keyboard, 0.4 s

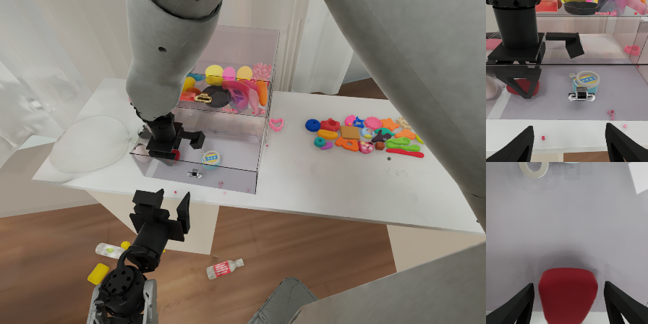R -212 573 420, -3 100 0, -16 0 -99, 60. L -159 495 247, 17 25 95, 99 0 -17, 61. Base. Head -45 55. Camera 597, 0 82 57, 100 0 0

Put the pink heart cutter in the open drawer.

R> d36 r70 s4 i1 B 0 0 0.1
